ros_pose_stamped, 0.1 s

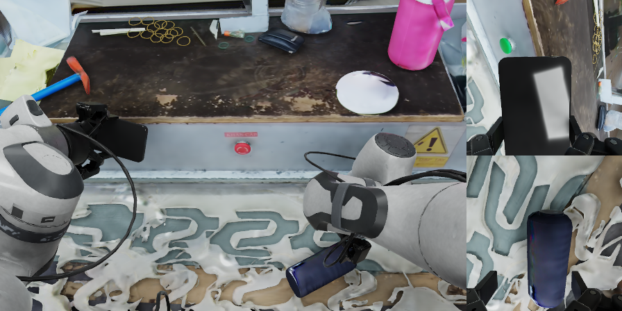R 434 -133 130, -5 20 -98, -86 -52 -6, 88. L 530 323 406, 72 -23 -65, 62 -21 76, 74. Camera -5 -3 1031, 61 10 -79, 6 -100 -8
right_pose: {position: {x: 0.4338, y: -0.1328, z: 0.1305}, orientation: {x: -0.867, y: 0.487, z: 0.071, w: 0.074}}
right_gripper: {position: 0.0878}
left_pose: {position: {x: 0.5298, y: 0.3234, z: 0.4058}, orientation: {x: 0.738, y: 0.531, z: 0.249, w: 0.333}}
left_gripper: {position: 0.0738}

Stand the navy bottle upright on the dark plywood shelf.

right_pose: {position: {x: 0.4317, y: -0.1420, z: 0.1236}, orientation: {x: -0.858, y: 0.505, z: 0.085, w: 0.052}}
right_gripper: {position: 0.0884}
left_pose: {position: {x: 0.5402, y: 0.3026, z: 0.4401}, orientation: {x: 0.729, y: 0.506, z: 0.261, w: 0.379}}
left_gripper: {position: 0.0336}
